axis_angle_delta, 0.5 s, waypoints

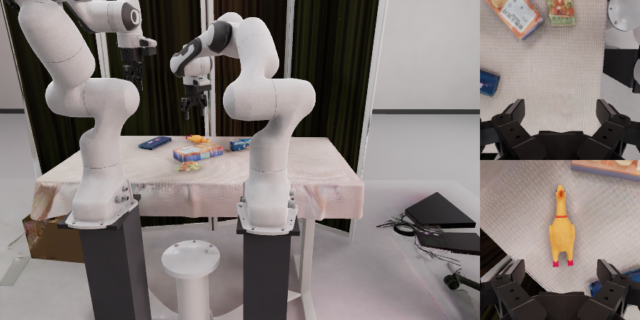R 681 97 133, 3 0 -100, -76 65 -2, 85. L 327 245 307, 1 1 -100, -100 0 -1, 85. Camera -959 -228 510, 94 6 -34, 6 -100 0

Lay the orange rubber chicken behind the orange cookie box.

right position: -0.9 -0.5 0.2; rotation: -0.10 0.76 0.65 1.9; gripper: 8.5
